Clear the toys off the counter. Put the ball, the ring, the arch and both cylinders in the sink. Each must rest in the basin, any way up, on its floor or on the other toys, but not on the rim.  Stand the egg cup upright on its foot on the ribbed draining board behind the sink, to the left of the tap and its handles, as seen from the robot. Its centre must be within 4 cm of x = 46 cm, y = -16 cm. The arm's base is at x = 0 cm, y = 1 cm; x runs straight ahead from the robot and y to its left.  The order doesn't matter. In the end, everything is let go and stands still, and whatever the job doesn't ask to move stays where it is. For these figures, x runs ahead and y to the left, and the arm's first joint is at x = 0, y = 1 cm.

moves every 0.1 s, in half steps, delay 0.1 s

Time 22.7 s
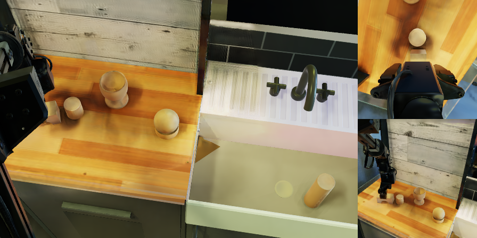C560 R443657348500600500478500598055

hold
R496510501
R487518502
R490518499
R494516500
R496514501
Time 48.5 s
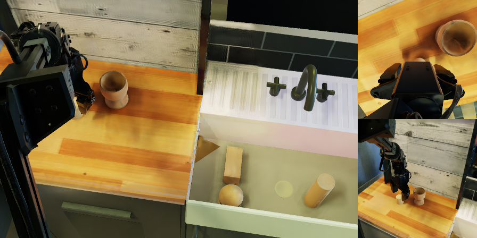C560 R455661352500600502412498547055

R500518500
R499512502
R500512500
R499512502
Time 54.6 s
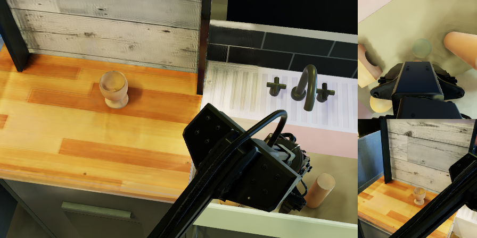C560 R542689318501600500421501562046

hold
R503500497
R503500497
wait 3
R503468499
R503436497503502499500
R487424512503496497500
R470424525503488499500
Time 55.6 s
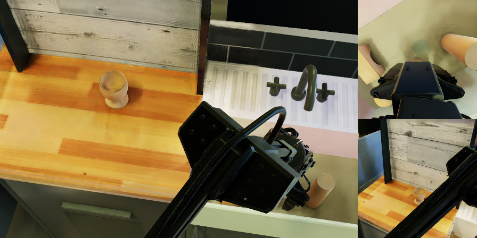C560 R543683319503600501421501562047

R449432537500482500500
R436434549500474500500
R427436555500468500510
R426438554501468498510
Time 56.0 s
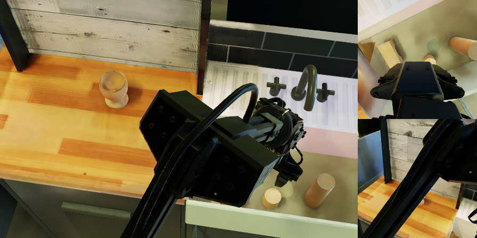C560 R536670325503600503415501553049

R428440553503466499506
R429440555503464499500
R427440555503462499500
R427440555503462497500
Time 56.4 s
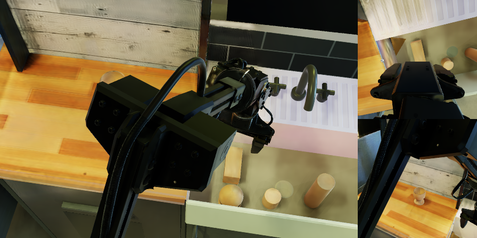C560 R523659334503600503406501535055

R427440557505462498500
R424442552503462499500
R425450543503466499500
R428456540503470499500
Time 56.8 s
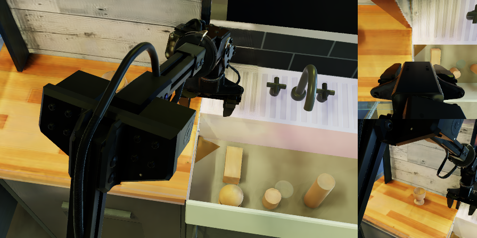C560 R510649344502600505401502513055

R443468529500476500500
R441472528500476500500
R434474530500476500500
R444480527500480500500
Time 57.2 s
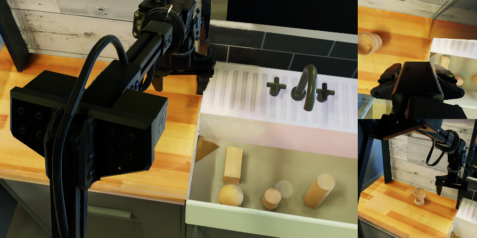C560 R500643350501600506400502499055

R439492523498480499500
R430498524497478501500
R443498518497484501500
R440510515496488501500
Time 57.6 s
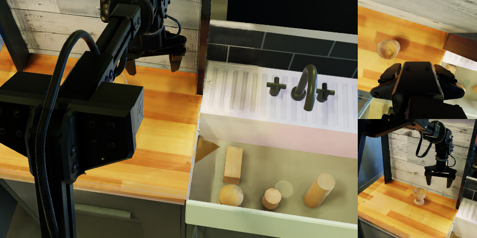C560 R490639355501600507401502487055

R435520515496490501500
R440520513496492501500
R450526508496494501500
R461528503
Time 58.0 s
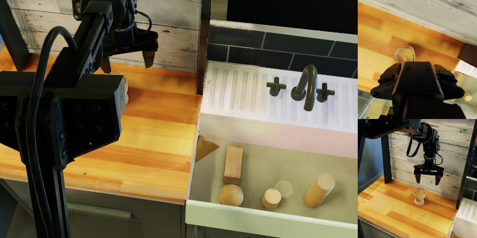C560 R480642358500600505402501481055

R471528503
R474524501
R482514502
R487512500498498499500
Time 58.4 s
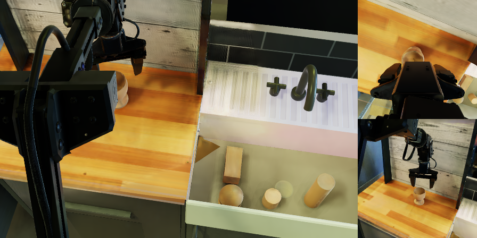C560 R476647358500600502402500480055

R494514500
R496516501
R494518500
R494516500
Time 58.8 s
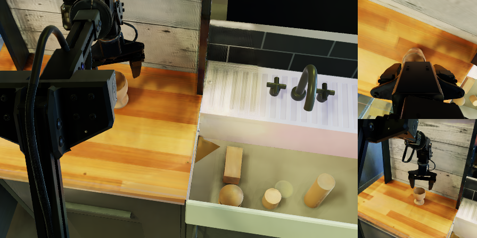C560 R475649358500600502402500480055

R494516498
R492510497
R492504497
R492502497
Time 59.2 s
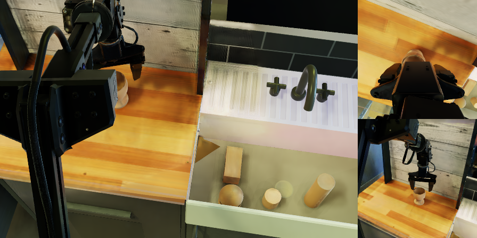C560 R475651358500600502402500480055

R494502498
R494500498
R494502498
R494502498
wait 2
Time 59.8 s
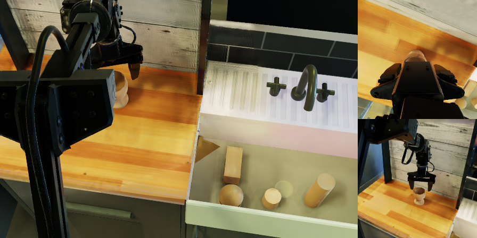C560 R474651358500600503402500480055

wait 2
R496510501
R494518500
R494524500
R497530497
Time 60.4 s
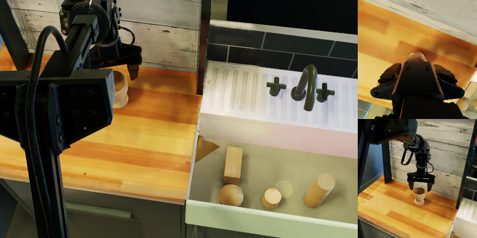C560 R473653359500600503402500480055

R499524497
R499520497
R501516498
R501516498
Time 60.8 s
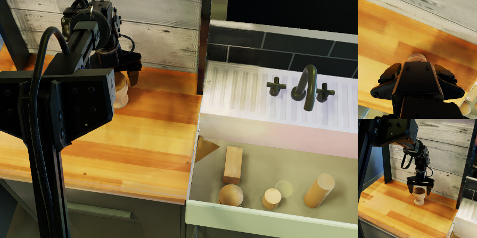C560 R473656359500600503402500480055

R499518497
R499518497
R499512497497500501481
R498506499498500499481
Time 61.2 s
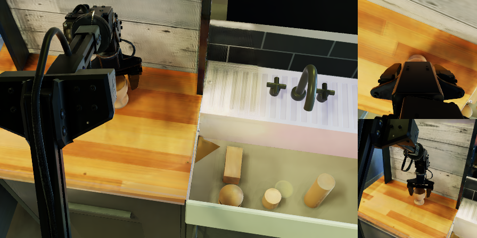C560 R473659359500600503402500480052

R500502500500500500488
R501502498500500500489
R500502500498500499489
R500500500500500500489
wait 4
R506464506504500499490
R512426515508502501490
R542422496506506500490
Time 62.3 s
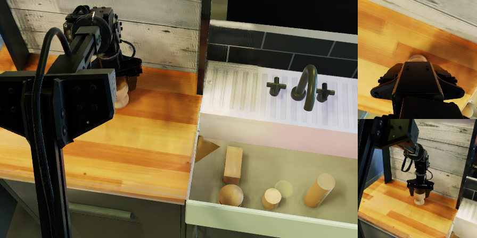C560 R473658359500600503402500480048

R571424479504508499490
R584444468503512499490
R589462464500518500490
R572474470500514500490
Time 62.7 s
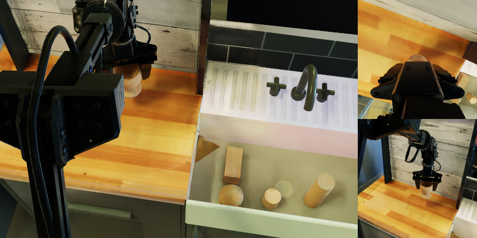C560 R482647355500600506401501484048

R568482469500514500490
R575486467500516500490
R563488473502514501490
R568490475503516499490
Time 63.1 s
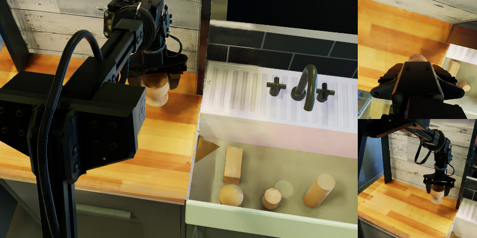C560 R493645350501600504400501491048

R576494472501516498490
R559494478500512500490
R565496485502514501490
R575500491502516501490
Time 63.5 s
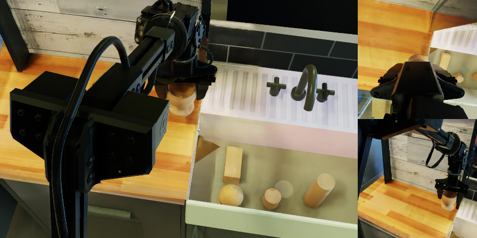C560 R503644346501600503400501499048

R567500492501514498490
R572500500501514498490
R578506509500516500490
R573506509502514501490
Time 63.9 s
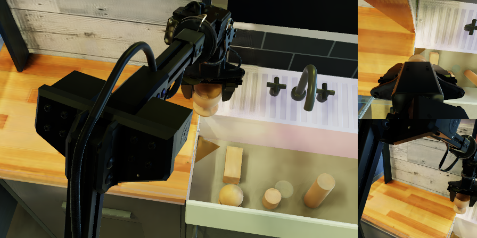C560 R513644346502600505400502507048

R573512509500514500490
R572518517497514501490
R563520527497510501490
R554520528498508499490
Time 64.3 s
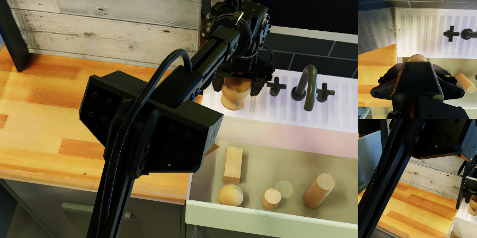C560 R525647351502600505401501514048

R542520530
R535520532
R527528526499502502490
R520532520
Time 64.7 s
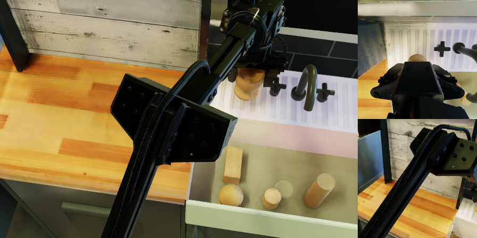C560 R531652359502600505401501515048

R515526512
R512522502
R511516500
R511514498
